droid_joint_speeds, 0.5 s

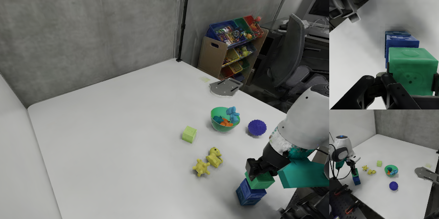R joints 21 7 1 -161 2 168 46, 341 138 153, -1 1 -100, 43 90 1, 49. Camera 281 543 655, 65 -38 -67, -47 -88 4

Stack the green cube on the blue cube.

[-0.02, 0.00, 0.01, 0.01, -0.01, 0.00, 0.01, 0.90]
